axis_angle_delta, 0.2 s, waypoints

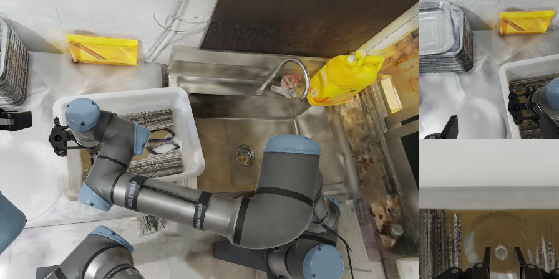R 416 288 29, 0 0 -100, 99 14 0, 28. L 375 424 416, 47 0 -88, -1 -100 -1, 88. Camera 146 196 955, 30 -30 -91, -10 -95 28

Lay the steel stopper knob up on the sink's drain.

right position: 0.0 0.0 -0.5; rotation: -0.88 0.48 -0.06 0.1; gripper: 2.9
